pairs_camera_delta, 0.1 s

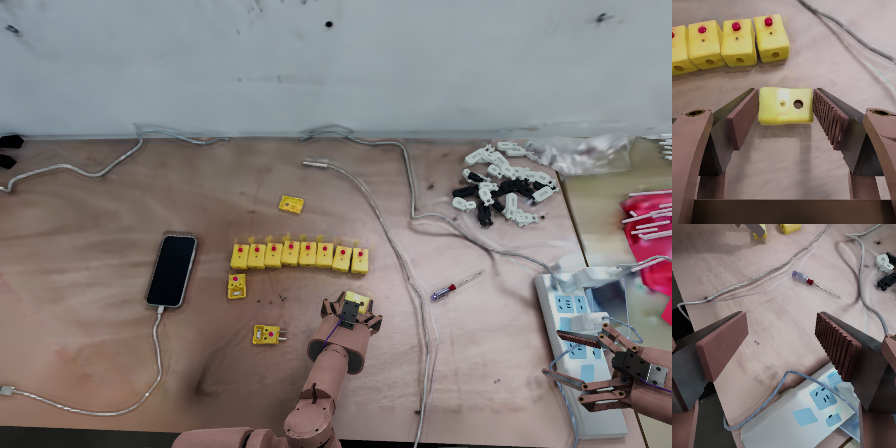R 342 202 586, -51 1 86, 51 -80 32, 58. L 40 155 752, 22 -24 94, 95 26 -15, 49. Camera 787, -4 -40 -92

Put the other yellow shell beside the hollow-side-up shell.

R: position x=+0 y=+0 z=+0 rotation rx=+0.0 ry=+0.1 rz=+0.0 grip=+1 | L: position x=-8 y=-29 z=-22 rotation rx=+0.5 ry=+0.4 rz=+0.1 grip=-10
